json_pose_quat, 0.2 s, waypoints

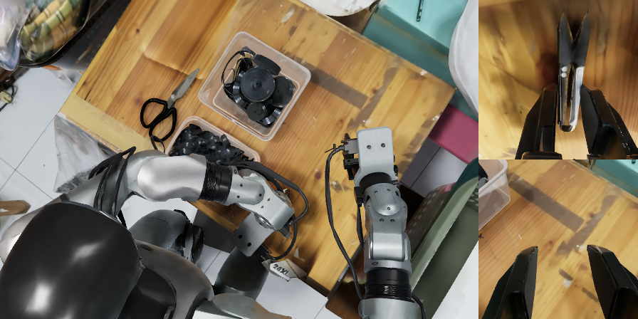R 316 -249 113, 69 31 -66, 41 -91 0, 38. L 149 -143 24, -4 2 -100, 40 92 0, 18. Camera 186 -147 905, 4 11 -99, 31 -95 -9
{"right": {"position": [0.316, -0.249, 0.113], "rotation": [0.088, -0.890, -0.193, -0.405], "gripper": 0.038}, "left": {"position": [0.149, -0.143, 0.024], "rotation": [0.021, -0.203, -0.979, -0.006], "gripper": 0.018}}

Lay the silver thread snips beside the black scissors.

{"right": {"gripper": 0.039}, "left": {"position": [0.145, -0.144, 0.040], "rotation": [0.030, -0.196, -0.980, -0.003], "gripper": 0.000}}
